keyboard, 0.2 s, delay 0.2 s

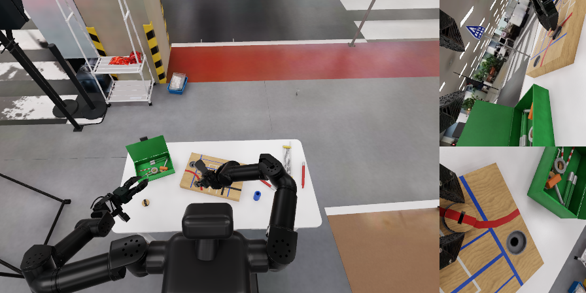R -130 1264 586, -41 82 40, 70 1 71, 43. L -406 1101 524, 54 25 80, -81 41 42, 57. Camera 1327, 0 84 55, 100 1 0

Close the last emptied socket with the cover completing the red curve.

R> f4 x43
